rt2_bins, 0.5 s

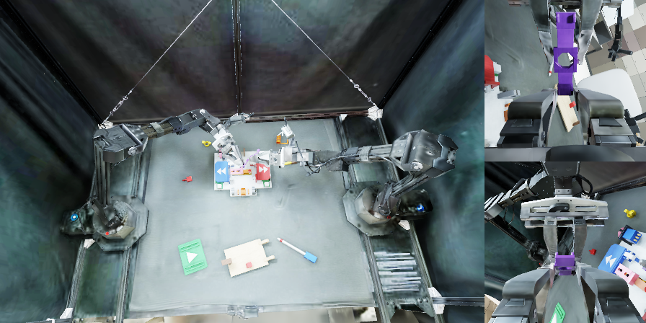R 151 -32 187, 18 97 -16, 48 -23 -84, 24. L 140 6 170, -74 -63 -25, -49 23 84, 17. Camera -269 8 1036, 44 -1 -90, -5 -100 -2

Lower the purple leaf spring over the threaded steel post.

0 128 128 129 129 129 128 255 128 128 128 128 128 128 144
